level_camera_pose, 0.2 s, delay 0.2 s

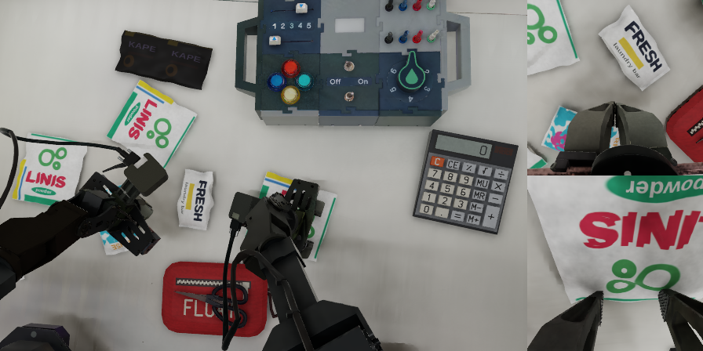R -17 839 -15, 30 95 -8, 29 -1 96, 45. L -310 785 17, 10 99 8, 68 -1 -73, 0. Camera 860, -13 99 10, 99 13 0
R496710246530595492529499596045 L422696254510599508568499427000

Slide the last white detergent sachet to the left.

R482709251529596493530498595045
